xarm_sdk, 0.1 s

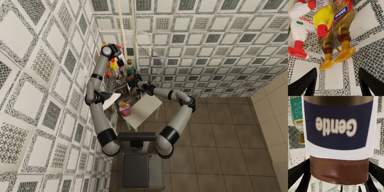R 531 78 247, 73 58 -36, -61 79 1, 70. L 621 213 397, 41 39 -82, -65 76 3, 59. Camera -158 -35 1229, 47 0 -88, 0 -100 0
right.set_servo_cartesian([531.2, 78.4, 247.2, 178.5, 69.1, -143.5])
right.set_gripper_position(659)
left.set_servo_cartesian([621.2, 213.3, 396.8, 177.7, 34.5, -140.5])
left.set_gripper_position(555)

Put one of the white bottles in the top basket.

right.set_servo_cartesian([542.5, 92.7, 262.2, 179.6, 68.9, -141.4])
right.set_gripper_position(275)
left.set_servo_cartesian([611.5, 219.2, 414.5, 177.9, 34.5, -140.7])
left.set_gripper_position(567)
